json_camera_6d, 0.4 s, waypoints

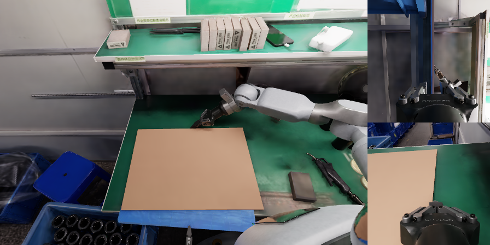R 40 24 877, -79 48 38, -8 -70 71, 0. L 18 370 605, 3 -78 63, -3 -63 -78, 29. Camera 707, -3 -63 -77
{"right": {"position": [0.040, 0.024, 0.877], "rotation": [-0.610, -0.528, -0.590, -0.081, -0.700, 0.710], "gripper": 0.000}, "left": {"position": [0.018, 0.370, 0.605], "rotation": [-0.999, -0.003, 0.043, -0.031, -0.629, -0.777], "gripper": 0.029}}

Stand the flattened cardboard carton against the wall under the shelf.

{"right": {"position": [0.043, 0.023, 0.879], "rotation": [-0.611, -0.531, -0.586, -0.074, -0.700, 0.711], "gripper": 0.000}, "left": {"position": [0.018, 0.366, 0.611], "rotation": [-0.999, -0.003, 0.044, -0.032, -0.632, -0.774], "gripper": 0.000}}
